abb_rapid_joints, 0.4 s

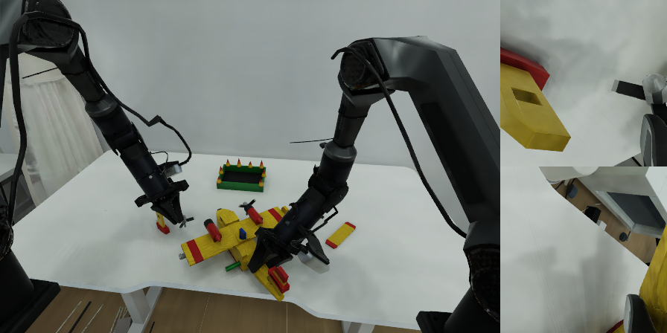R joints 25 140 -54 76 47 99, 180 -39 43, -40 58 -71, -41 58 71, 30. L joints -6 121 -51 -48 37 40, 277 169 75, -12 -45 -88, -4 -89 46, 7. Camera -175 -57 511, 85 9 -52, 11 -99 0
T_ROB_R: MoveAbsJ [25.3,140.2,-53.6,75.7,46.6,98.8], vmax, fine, tool0;
T_ROB_R: g_MoveTo 29.9;
T_ROB_L: MoveAbsJ [-5.6,121.4,-51.2,-48.0,36.7,39.6], vmax, fine, tool0;
T_ROB_L: g_MoveTo 7.4;

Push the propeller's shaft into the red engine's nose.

T_ROB_R: g_MoveTo 0.0;
T_ROB_L: MoveAbsJ [-5.4,123.3,-55.1,-55.7,44.3,37.9], vmax, fine, tool0;
T_ROB_L: g_MoveTo 0.0;
